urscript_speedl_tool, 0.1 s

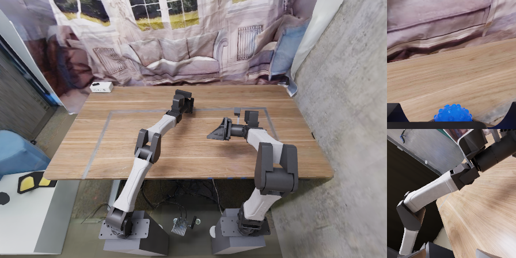R 77 648 460, -96 15 25, 26 79 56, 74. L -37 779 805, 35 30 89, 93 -1 -37, 45. Camera 814, -1 79 62, 100 1 0

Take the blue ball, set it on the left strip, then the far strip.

speedl(in_tool([0.000, 0.000, 0.000, 0.00, 0.00, 0.00]), a=5) # right
rq_move(1) # right
speedl(in_tool([-0.016, 0.004, 0.012, 0.03, 0.01, 0.02]), a=5) # left
rq_move(254) # left
